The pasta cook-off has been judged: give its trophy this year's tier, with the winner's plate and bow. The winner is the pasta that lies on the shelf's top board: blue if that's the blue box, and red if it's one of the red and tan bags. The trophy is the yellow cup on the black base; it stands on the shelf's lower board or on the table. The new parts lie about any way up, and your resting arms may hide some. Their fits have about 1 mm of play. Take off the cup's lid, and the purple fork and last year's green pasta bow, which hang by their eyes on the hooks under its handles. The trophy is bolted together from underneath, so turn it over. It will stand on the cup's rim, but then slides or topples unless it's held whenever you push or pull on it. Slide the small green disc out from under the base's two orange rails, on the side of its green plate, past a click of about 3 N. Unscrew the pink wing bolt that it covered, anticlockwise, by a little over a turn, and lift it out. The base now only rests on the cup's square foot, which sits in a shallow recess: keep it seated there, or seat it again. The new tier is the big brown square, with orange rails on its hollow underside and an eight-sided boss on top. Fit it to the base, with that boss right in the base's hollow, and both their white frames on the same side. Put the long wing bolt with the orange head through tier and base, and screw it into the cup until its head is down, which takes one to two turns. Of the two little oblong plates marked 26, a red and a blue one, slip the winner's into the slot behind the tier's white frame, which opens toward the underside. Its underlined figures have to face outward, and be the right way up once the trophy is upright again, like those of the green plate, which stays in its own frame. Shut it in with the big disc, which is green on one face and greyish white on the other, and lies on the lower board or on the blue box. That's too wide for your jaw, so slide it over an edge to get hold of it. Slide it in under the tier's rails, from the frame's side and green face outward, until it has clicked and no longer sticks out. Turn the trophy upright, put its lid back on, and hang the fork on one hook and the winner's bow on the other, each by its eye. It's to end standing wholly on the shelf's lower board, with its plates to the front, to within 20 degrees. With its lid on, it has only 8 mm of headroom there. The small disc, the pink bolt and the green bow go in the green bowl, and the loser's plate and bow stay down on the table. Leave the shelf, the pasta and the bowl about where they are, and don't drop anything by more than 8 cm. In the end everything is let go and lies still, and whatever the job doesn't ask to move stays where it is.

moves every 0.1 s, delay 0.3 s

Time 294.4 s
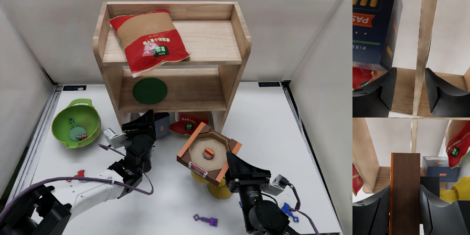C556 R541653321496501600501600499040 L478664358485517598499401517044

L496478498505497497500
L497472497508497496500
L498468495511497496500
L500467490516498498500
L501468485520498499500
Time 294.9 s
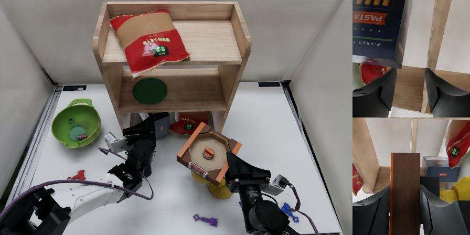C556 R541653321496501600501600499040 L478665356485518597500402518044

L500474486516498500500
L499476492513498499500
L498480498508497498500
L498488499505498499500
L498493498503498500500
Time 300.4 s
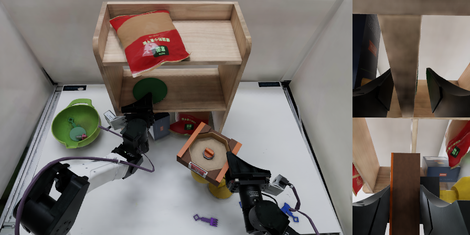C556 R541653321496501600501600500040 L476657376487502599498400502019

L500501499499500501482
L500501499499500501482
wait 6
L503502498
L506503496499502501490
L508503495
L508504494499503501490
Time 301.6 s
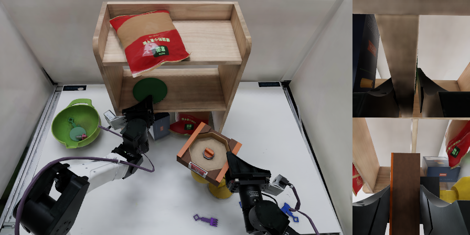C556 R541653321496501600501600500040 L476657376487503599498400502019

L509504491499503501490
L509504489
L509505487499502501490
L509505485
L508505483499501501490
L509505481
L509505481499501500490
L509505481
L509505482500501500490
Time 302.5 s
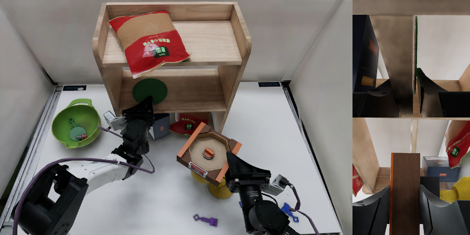C556 R541653321496501600501600500040 L476657374486503599499400503018

L510505482
L510505484
L510505486
L507505490500501500490
L504504492
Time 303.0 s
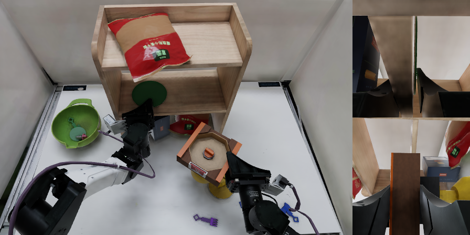C556 R541653321496501600501600500040 L476657371484503599499400503018

L503503493500500499490
L502503494
L500502496501499499490
L499502497
L499502496
L499502496
L499502496
L499502496
L499502496
L499502496
L499502497
L499502497
L499502497
L499502497
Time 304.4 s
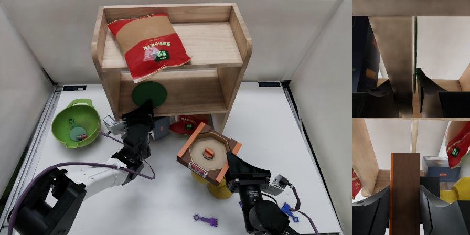C556 R541653321496501600501600500040 L476657371484503599499400503018

L499502497
L499502497
L499502497
L499506497499499499522
L499510497497499500522
L500514497495499500521
L499513499494499500500
L499513501494499500500
L499516501493499501500
L499515502494499501500
L499515502494499501500
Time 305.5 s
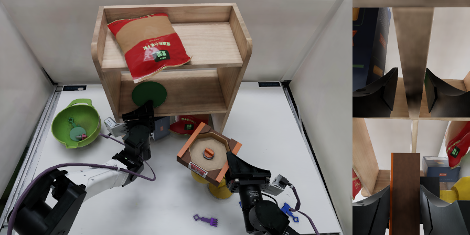C556 R541653321496501600501600500040 L476660370484506599500400506040

L500515500495499502500
L501515497495499502500
L501515494495499502500
L501515492495499502500
L501515490495500502500
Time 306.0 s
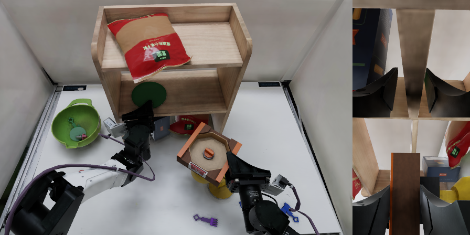C556 R541653321496501600501600500040 L476660369484508598499400508040

L500515489496500502500
L500515489496499502500
L500515489496499502500
L499514490496499502500
L499514490497499502500
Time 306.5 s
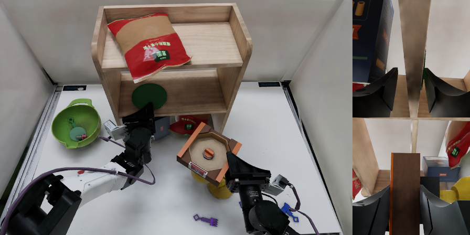C556 R541653321496501600501600500040 L477660366484509598499400509040

L499514490497499502500
L499514490497499502500
L499514489497499502500
L499514489497499502500
L498514493497499502500
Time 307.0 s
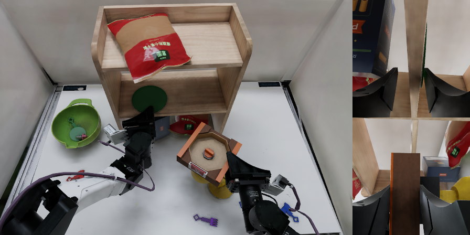C556 R541653321496501600501600500040 L477660362484509598499400509040

L499514493497499502500
L499513493497499502500
L498514493497499502500
L499513493497499502500
L498513492497499502500
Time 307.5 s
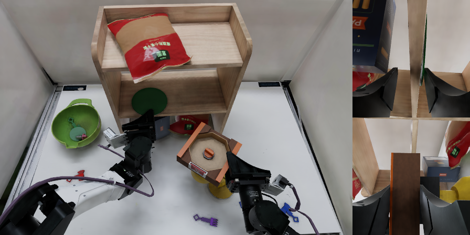C556 R541653321496501600501600500040 L477660359484509598500400509041

L498513494497499502500
L498513496497499502500
L498513499497499502500
L498513500497499502500
L499513500497499502500
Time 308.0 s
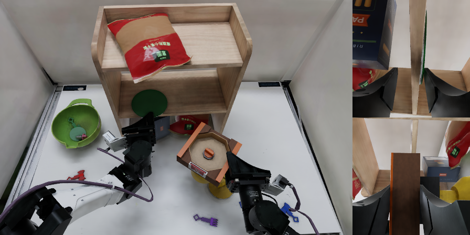C556 R541653321496501600501600500040 L478660357484509598500400509041

L499513499497499502500
L499513500497499502500
L498512500497499502500
L499512500497499502500
L499512500497499502500
L499512500497499502500
L499511500497500502500
L499511500497500503500
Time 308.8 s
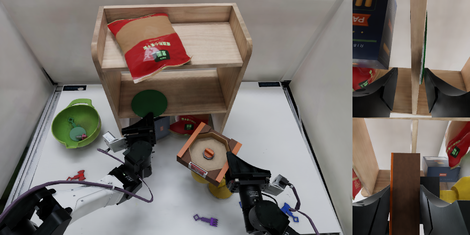C556 R541653321496501600501600500040 L478660356484509598499400508041

L499511500497500503500
L499510500497500503500
L499509500497500503500
L499509500497501503500
L500509500497501503500
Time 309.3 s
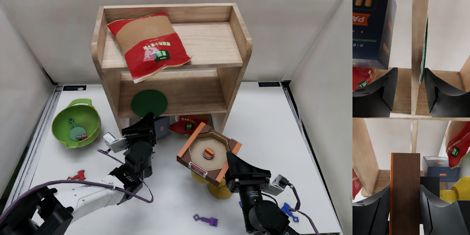C556 R541653321496501600501600500040 L478660356483508598498400508041

L500509499497501503500
L501509499497501503500
L501508499497501503500
L501508499497501503500
L501508499497501503500
L501508499497501503500
L500508499497501503500
L500501500498500501500
L500494501500500500500
L500490503501500499500
L500487506
L500487510
L500487515
L499492514
L499497513500500500500
L499503509499501501500
L498508507498501502500
L498508507
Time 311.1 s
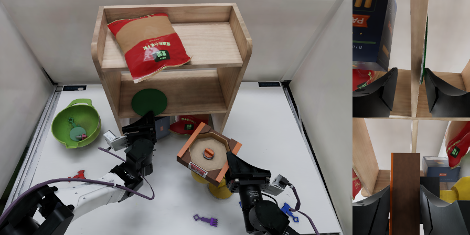C556 R541653321496501600501600500040 L478660358483509598498400509041

L498508506498501502500
L498508503498501503500
L499507500497501503500
L499508498497501503500
L499508495497501503500
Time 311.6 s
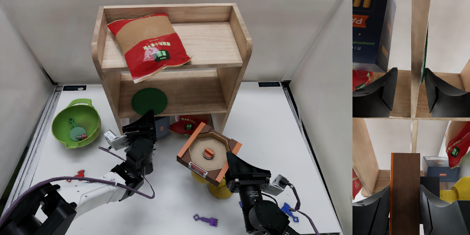C556 R541653321496501600501600500040 L478660359483508598497400508041

L499508493497501503500
L500508490497501503500
L499508492497501503500
L499508494497500503500
L499502496498500502500
L499495496500500501500
L499490495502500500500
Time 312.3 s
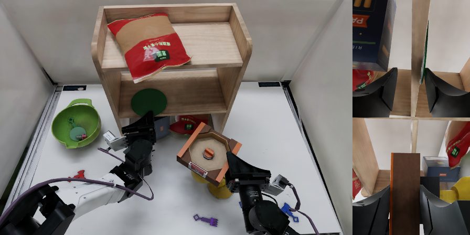C556 R541653321496501600501600500040 L477660358483508598497400508041

L499484494504500499500
L499480489508500500500
L499477486511500500500
L499477488511499500500
L500476492509499499500
L500476496508499498500
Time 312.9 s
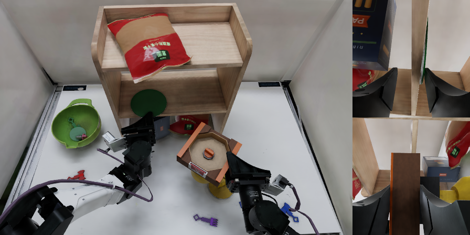C556 R541653321496501600501600500040 L477660356484506598499400506041

L501475498507500497500
L501475499507500496500
L500473500508500495500
L501468501509500492500
L501462502512500489500
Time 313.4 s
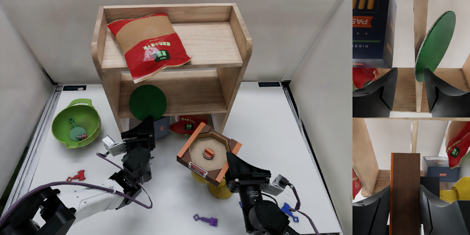C556 R541653321496501600501600500040 L477663354483506598505400507041

L502462502512500489500
L502463502512500489500
L501465501511500490500
L501469501509500491500
L501475501507500493500
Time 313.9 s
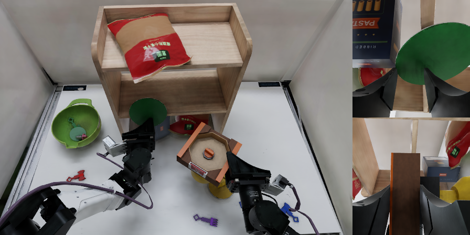C556 R541653321496501600501600500040 L477663354483506598507401508041

L501484502505500495500
L501495501502500497500
L500505500
L500508500
L500509501497500501500
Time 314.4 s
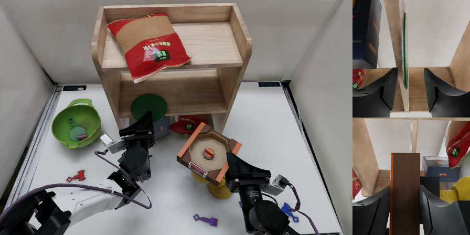C556 R541653321496501600501600500040 L477653354484498599498400497041

L500509500497500502500
L500509500497500502500
L500508500498500502500
L500507500
L500506500
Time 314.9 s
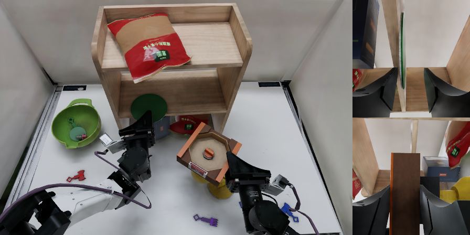C556 R541653321496501600501600500040 L477653354483498599497400497041

L500506500
L500508500498500502460
L500509500499500502460
L500508500499500501472
L500505500
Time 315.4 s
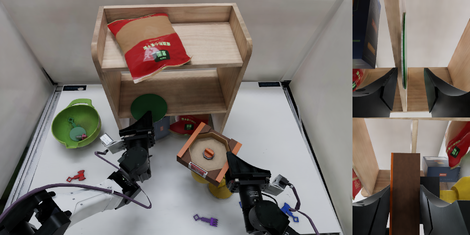C556 R541653321496501600501600500040 L477654354483498599498400498028

L499502499
L499502499
L499502499
L499502499
L499503499
L499502499
L499502499
L500502499
L500502499
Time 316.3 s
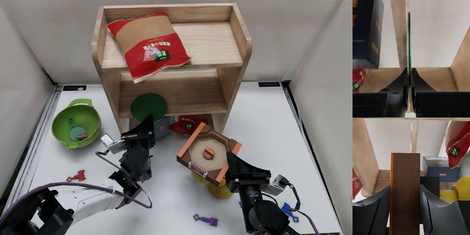C556 R541653321496501600501600500040 L477655354483499599498400499004

L500502500
L500502500
L500502500
L501502500
L500497496
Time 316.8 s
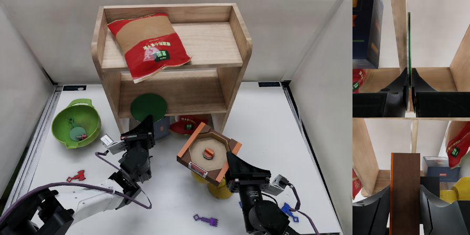C556 R541653321496501600501600500040 L477655354483499599498400498004

L500491493
L501489484
L501487475
L502485463
L500482456
L499481451501497499496
L497480450501496498496
L496477452501497499496
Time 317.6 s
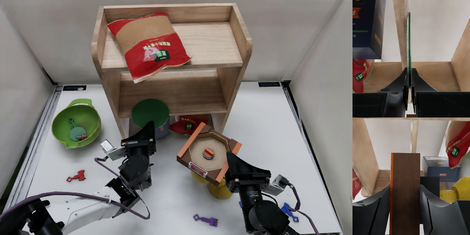C556 R541653321496501600501600500040 L480655344486501599500400501004

L496475453501498499496
L499467455501504500496
L504459456500510500496
L509461453500517502496
L515465450500521503496
